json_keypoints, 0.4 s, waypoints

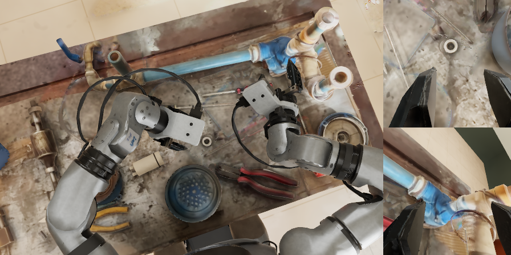R 343 -237 127, 91 -30 -28, 0 -69 73, 63. L 277 -24 75, -27 -48 -84, -81 58 -6, 46. Camera 160 3 761, 19 -6 -98, -30 -95 0
{"right": {"points": [233.3, -201.4, 160.5, 343.2, -208.5, 97.2, 342.8, -265.7, 157.6]}, "left": {"points": [309.7, 33.0, 175.5, 250.3, -4.9, 72.9, 304.1, -43.1, 77.2]}}

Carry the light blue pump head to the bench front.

{"right": {"points": [234.3, -190.7, 141.8, 358.5, -214.8, 129.9, 323.1, -274.6, 177.0]}, "left": {"points": [322.9, 28.4, 172.8, 295.8, -26.0, 64.1, 354.7, -51.7, 82.9]}}
